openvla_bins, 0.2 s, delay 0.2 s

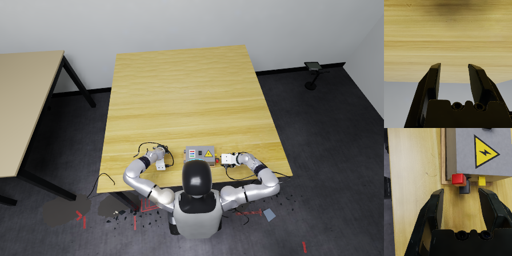R 169 185 1151, -64 16 75, 0 -98 21, 40. L -173 116 1216, 1 -15 99, -100 1 2, 34. Camera 1181, -1 -53 -85

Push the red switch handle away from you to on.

122 129 135 128 128 128 125 128 128 128 128 128 128 106
